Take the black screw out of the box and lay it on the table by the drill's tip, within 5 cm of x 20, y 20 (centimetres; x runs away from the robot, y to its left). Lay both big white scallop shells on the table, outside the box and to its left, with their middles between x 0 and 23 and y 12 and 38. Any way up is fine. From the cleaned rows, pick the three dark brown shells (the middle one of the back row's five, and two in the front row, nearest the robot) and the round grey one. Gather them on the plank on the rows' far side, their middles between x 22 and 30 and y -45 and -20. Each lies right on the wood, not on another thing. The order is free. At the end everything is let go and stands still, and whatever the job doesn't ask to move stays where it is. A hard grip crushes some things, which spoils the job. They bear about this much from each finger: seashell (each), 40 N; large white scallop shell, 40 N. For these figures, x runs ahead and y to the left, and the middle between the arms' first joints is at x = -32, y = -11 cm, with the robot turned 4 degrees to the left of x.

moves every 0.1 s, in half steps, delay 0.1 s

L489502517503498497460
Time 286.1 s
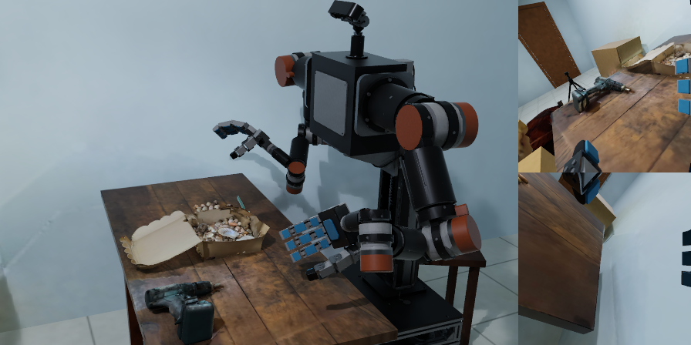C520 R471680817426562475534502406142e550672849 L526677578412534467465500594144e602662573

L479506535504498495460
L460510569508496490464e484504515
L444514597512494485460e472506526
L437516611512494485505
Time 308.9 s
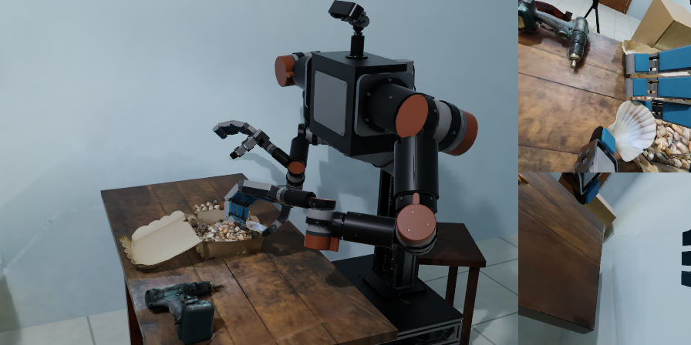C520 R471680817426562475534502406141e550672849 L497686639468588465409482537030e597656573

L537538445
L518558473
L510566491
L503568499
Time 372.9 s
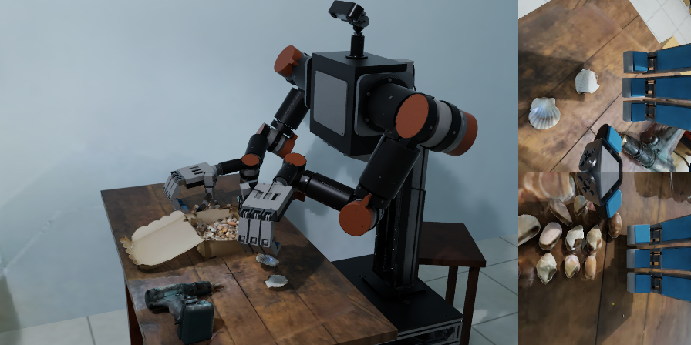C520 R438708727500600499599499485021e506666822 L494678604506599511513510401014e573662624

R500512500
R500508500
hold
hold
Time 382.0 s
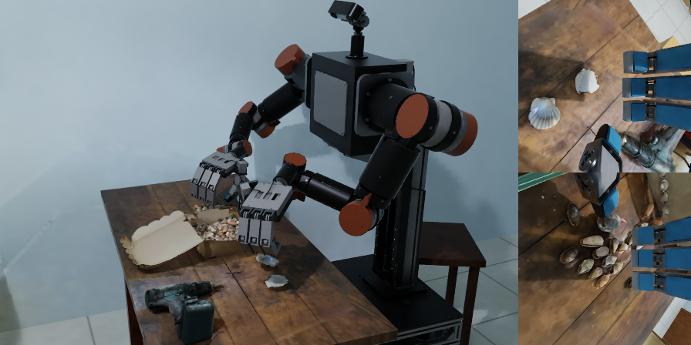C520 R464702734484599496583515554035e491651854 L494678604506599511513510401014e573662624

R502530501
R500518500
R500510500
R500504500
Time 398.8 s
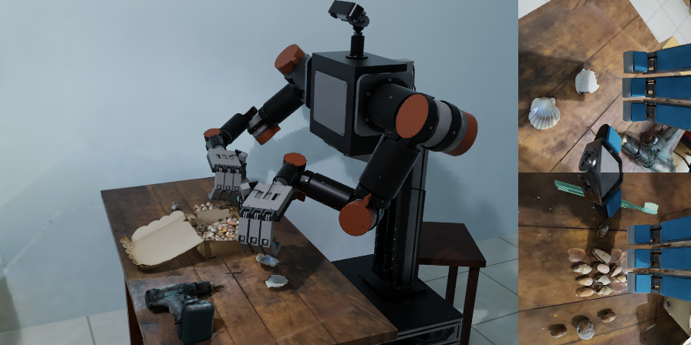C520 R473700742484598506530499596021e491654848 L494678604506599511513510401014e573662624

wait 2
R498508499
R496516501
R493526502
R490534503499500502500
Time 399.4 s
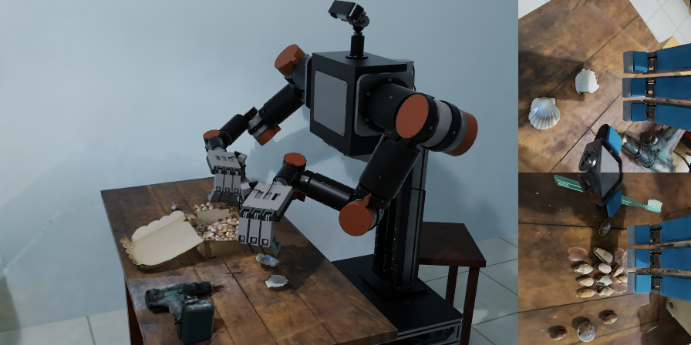C520 R472703742484598506529499596021e492655847 L494678604506599511513510401014e573662624

R493532502
R497528501
R500520500
R500516500
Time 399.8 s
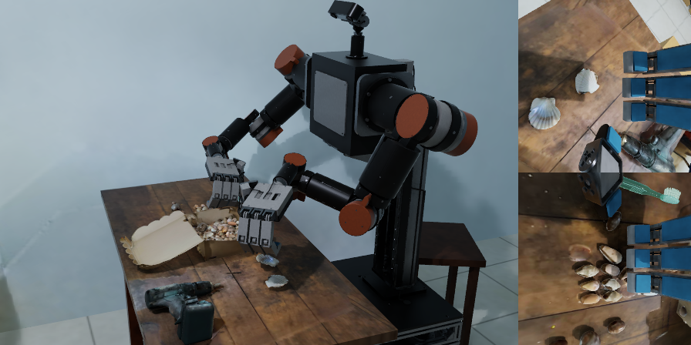C520 R471709743483598506529499596021e493657845 L494678604506599511513510401014e573662624

R500510500
R500506500
hold
hold
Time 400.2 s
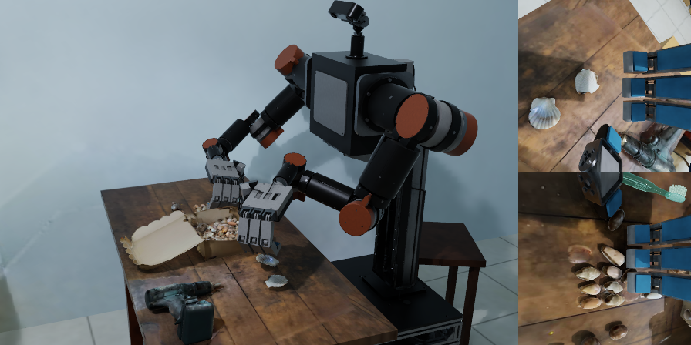C520 R471710743483598506529500596021e494658844 L494678604506599511513510401014e573662624

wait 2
R500504500502500501495
R500508500502500501495
R500508500500500500493
R502508501500498500495
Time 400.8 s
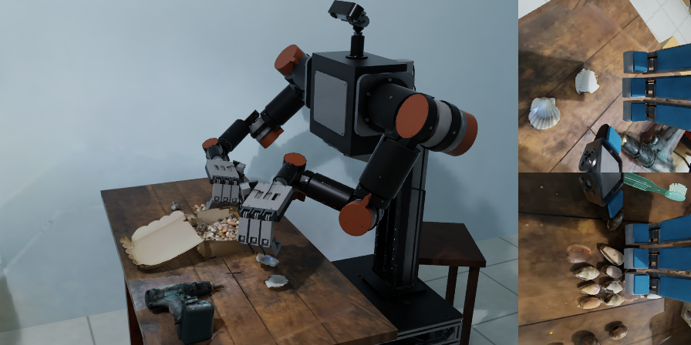C520 R471711742483598506530499596013e494658844 L494678604506599511513510401014e573662624

hold
R500500500
R500494500
R500488500
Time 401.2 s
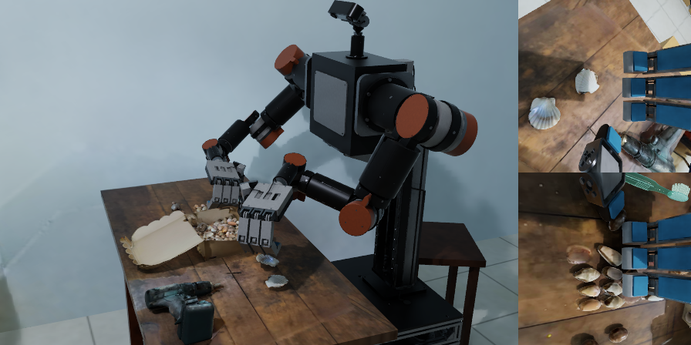C520 R472711742483598506529499596010e493657844 L494678604506599511513510401014e573662624

R500468500
R499448502
R497448501
R497452501
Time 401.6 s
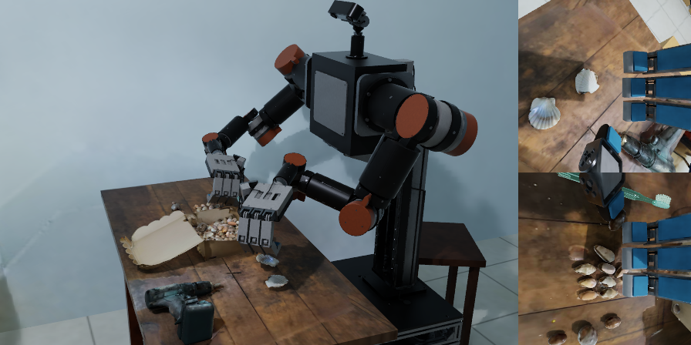C520 R472703743483598506529499596010e492655846 L494678604506599511513510401014e573662624

R497474501
R497494501
hold
hold
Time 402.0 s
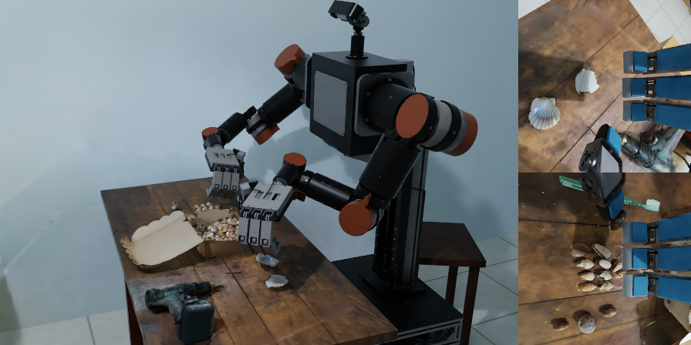C520 R472699743483598506529499596010e491654849 L494678604506599511513510401014e573662624

R494500504500508500500
R490500509500516500500
R484502522500530500500
R478504531500544500500
R474506537499552497500
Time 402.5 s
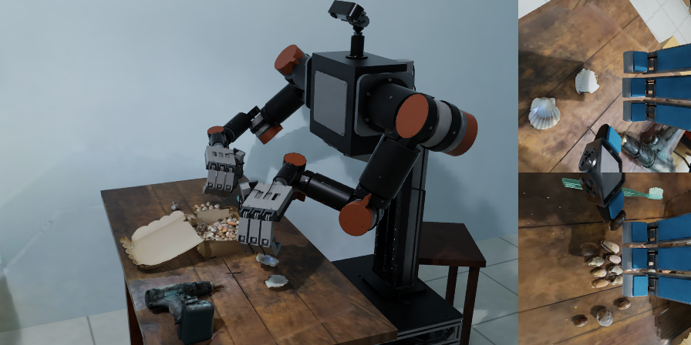C520 R468699746484598509546499589010e496656855 L494678604506599511513510401014e573662624

R471506540499558497500
R470506542500558500500
R469504540500554500500
R458506534501548498500
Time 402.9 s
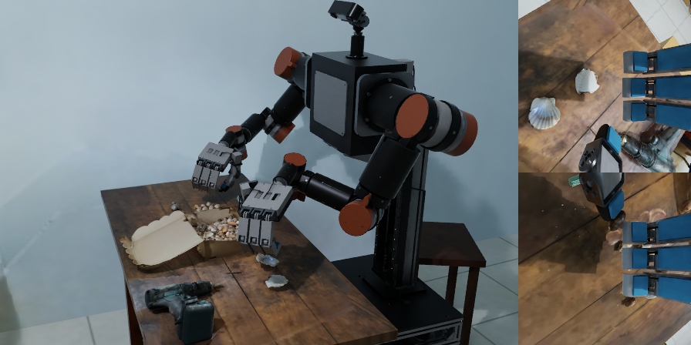C520 R461700754490598515579499561010e508660864 L494678604506599511513510401014e573662624

R447506530501540498500
R434506525500532500500
R424506522500526500500
R419504513498518499500
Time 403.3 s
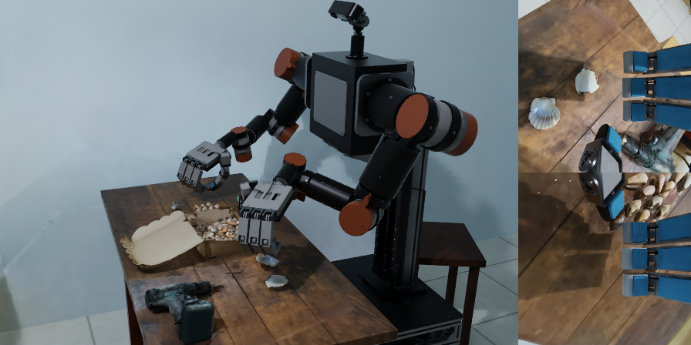C520 R446702761496598518594498534010e511661862 L494678604506599511513510401014e573662624

R415504506500514500500
R414504497500510500500
R414502490
R421506489
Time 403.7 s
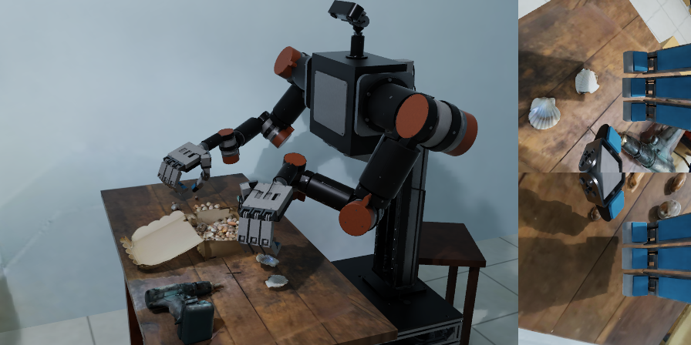C520 R429703762497598518596498527010e506662855 L494678604506599511513510401014e573662624

R428510487
R449520488
R465526490
R486526493
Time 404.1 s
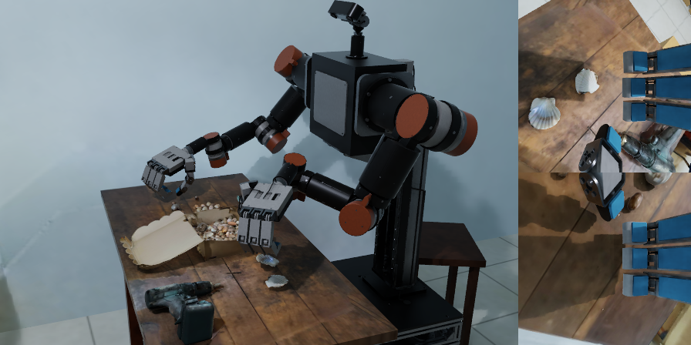C520 R416706760496598518596499527011e503664844 L494678604506599511513510401014e573662624

R497522497
R501516498
R501508498
R500504500
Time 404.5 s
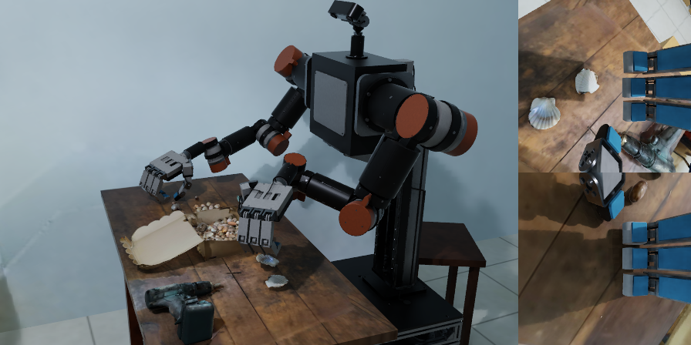C520 R415710759497598517596498527011e504666838 L494678604506599511513510401014e573662624

hold
hold
hold
R519488500496498499507
R537478503494494498507
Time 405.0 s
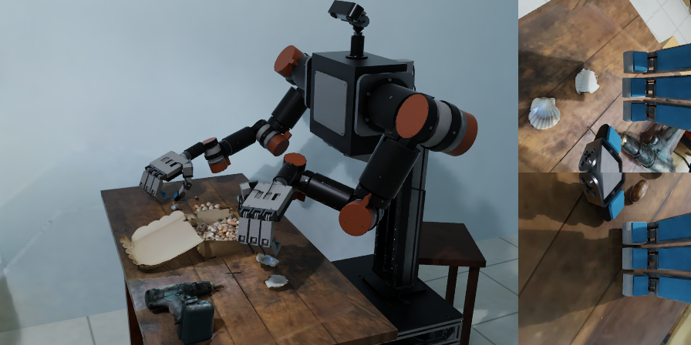C520 R417709759497599516596498528014e505666841 L494678604506599511513510401014e573662624

R568460507491484495500
R595440508486478493500
R588458510487480495500
R574476507489484494500
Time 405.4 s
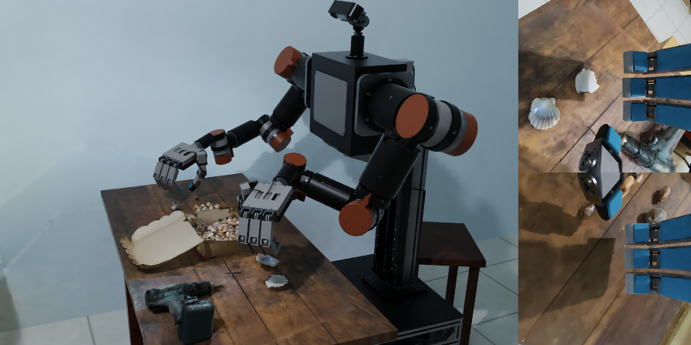C520 R431700759500600507592497539017e508665852 L494678604506599511513510401014e573662624

R541496504493490495500
R516514504
R506510500
hold
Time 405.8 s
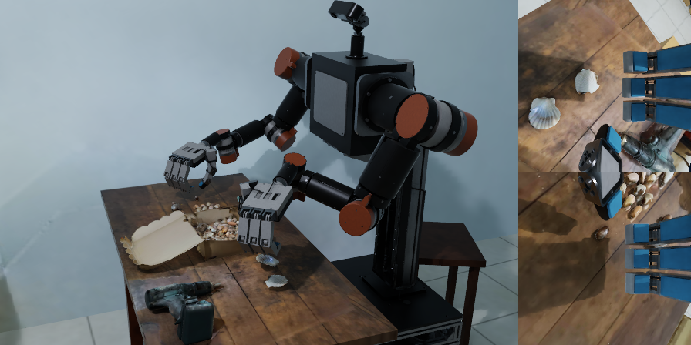C520 R439700760502600503589497545017e512666856 L494678604506599511513510401014e573662624

hold
hold
R497508501
R497518503
R498532506
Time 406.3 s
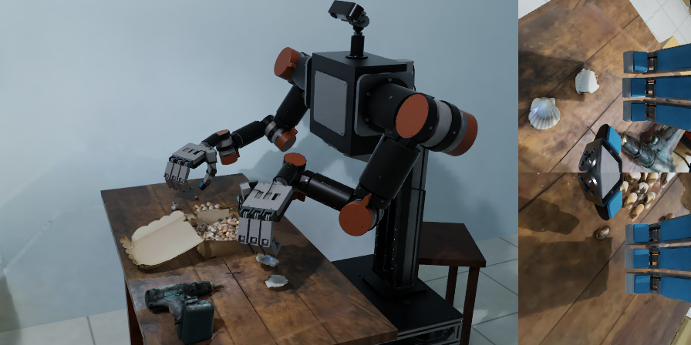C520 R439701761502600503589497545017e513666855 L494678604506599511513510401014e573662624

R495544507
R497538503
R500530500
R500518500
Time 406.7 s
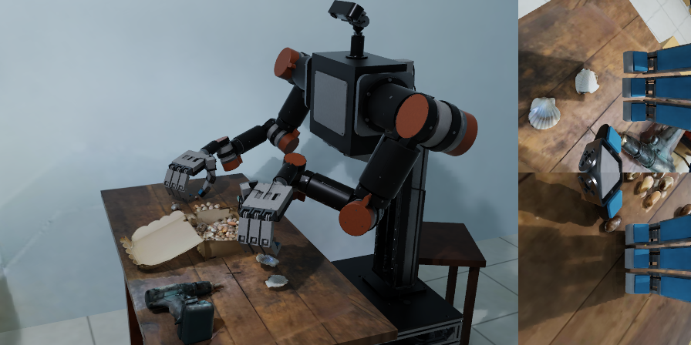C520 R438709762501600503589497545017e516669851 L494678604506599511513510401014e573662624

R500508500
hold
hold
hold
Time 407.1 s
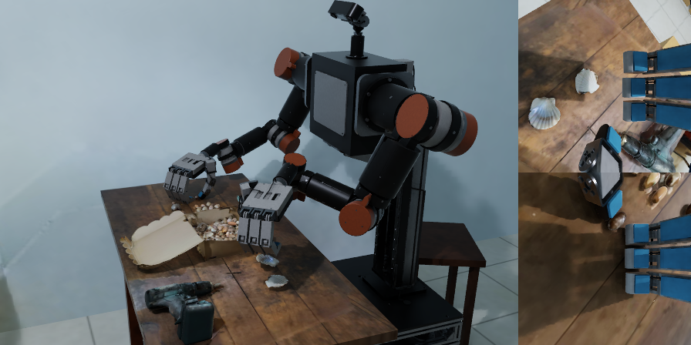C520 R438711762502600503589497545017e516670850 L494678604506599511513510401014e573662624

hold
R500502500500500500495
R500504500500500500495
R500504500500500500495
R500504500500500500495
hold
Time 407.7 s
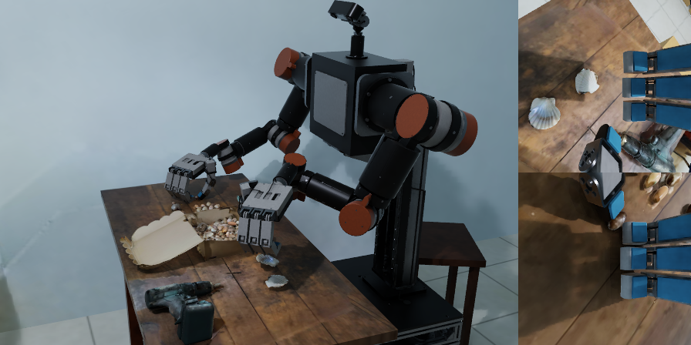C520 R438712762502600503589497545004e516670849 L494678604506599511513510401014e573662624

R500502500500500500505
R500496500500500500505
R502490501
R502468501
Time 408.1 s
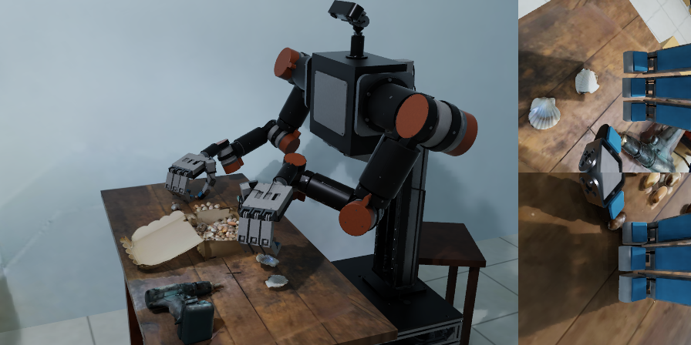C520 R438711762502600503589497545004e516669851 L494678604506599511513510401014e573662624

R499450502
R497452501
R497458501
R499478502
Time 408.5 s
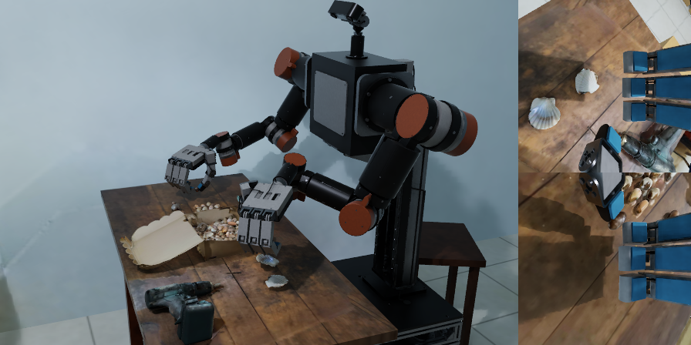C520 R438702762503600503589497545004e513667855 L494678604506599511513510401014e573662624

R499496502
hold
hold
R484504498500506500496
R467508497500512500500
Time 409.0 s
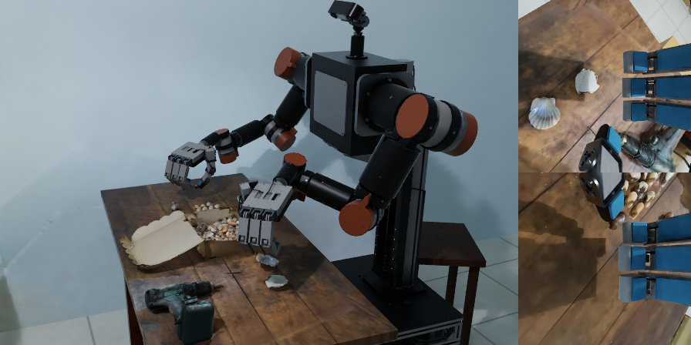C520 R438700762502600503590497544002e512666855 L494678604506599511513510401014e573662624

R438516490500524500500
R413522488500534500500
R418526485498532499500
R428532487498528499505
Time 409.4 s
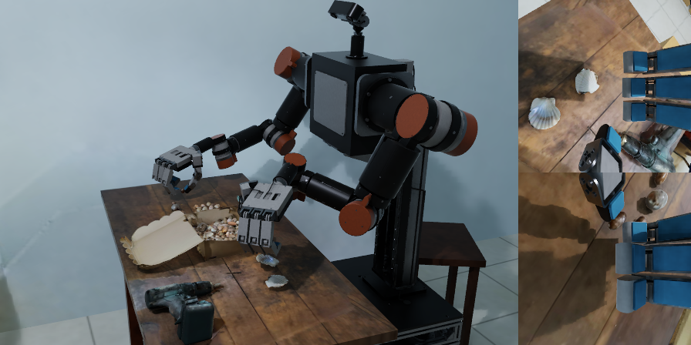C520 R421705761502600503597497523000e512669843 L494678604506599511513510401014e573662624

R459528490499518497500
R484522490497508497500
R492516497
R499508497
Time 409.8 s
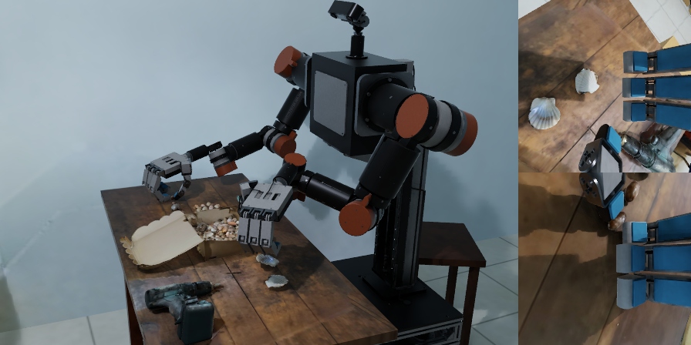C520 R415711759503600502599496514000e512671831 L494678604506599511513510401014e573662624

hold
hold
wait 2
R500498500500500500522
R500494500500500500522
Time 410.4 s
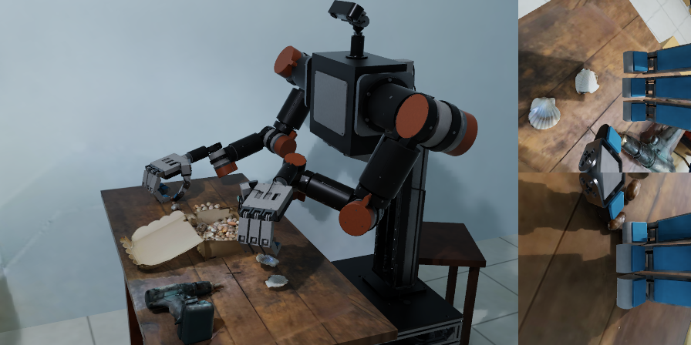C520 R415711759504600502599496514010e513671831 L494678604506599511513510401014e573662624

R500496500500500500511
hold
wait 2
R500486500
R500474500
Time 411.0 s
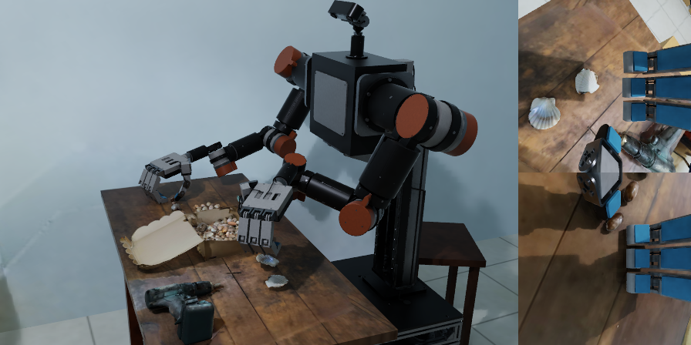C520 R415710759504600502599496514020e512671832 L494678604506599511513510401014e573662624

R500450511
R503430520
R506422543
R506416560
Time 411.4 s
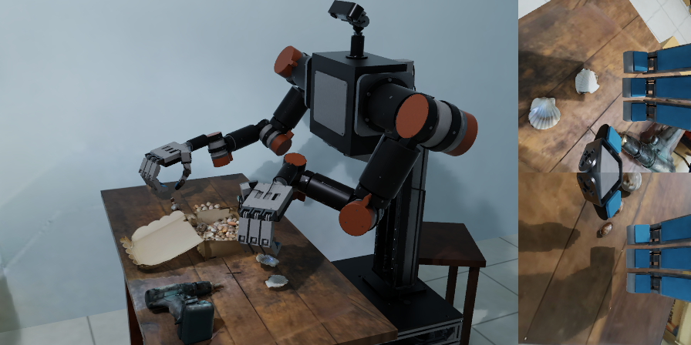C520 R416695763504600500599496514020e505664849 L494678604506599511513510401014e573662624

R507422570
R506428572
R504448554
R502466535
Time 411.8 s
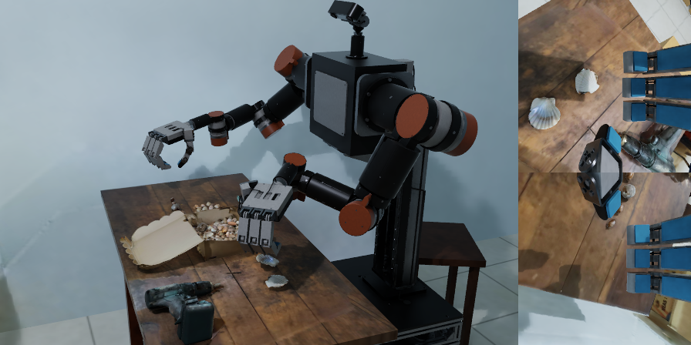C520 R417680776504600502599496514020e499651868 L494678604506599511513510401014e573662624

R501484515
R499496504
hold
hold
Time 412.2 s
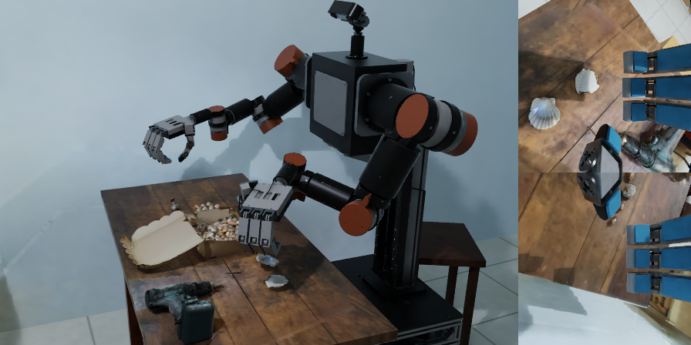C520 R417678778503600502599496514020e499648872 L494678604506599511513510401014e573662624

hold
hold
hold
hold
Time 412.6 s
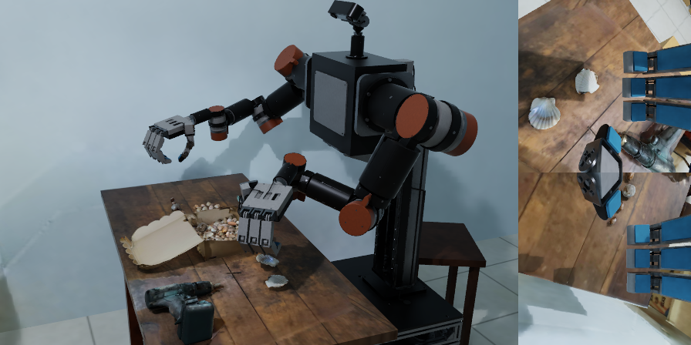C520 R417678778503600502599496514020e499648872 L494678604506599511513510401014e573662624

hold
hold
hold
hold
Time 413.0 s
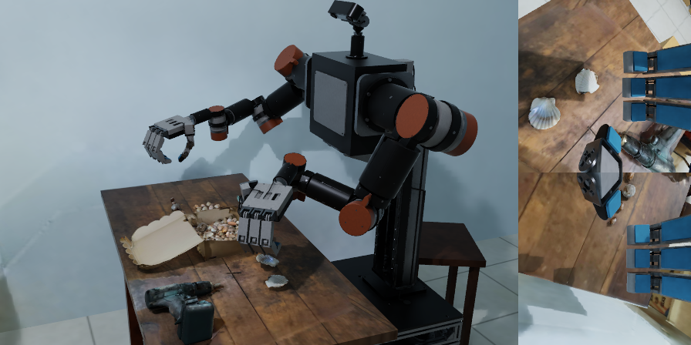C520 R417678778504600502599496514020e499648872 L494678604506599511513510401014e573662624

hold
hold
hold
hold
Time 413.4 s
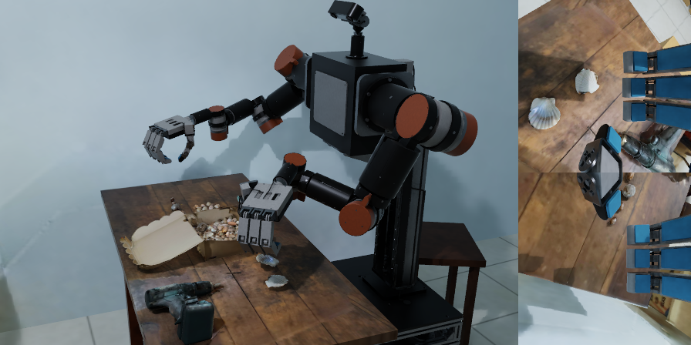C520 R417678778504600502599496514021e499648872 L494678604506599511513510401014e573662624

done
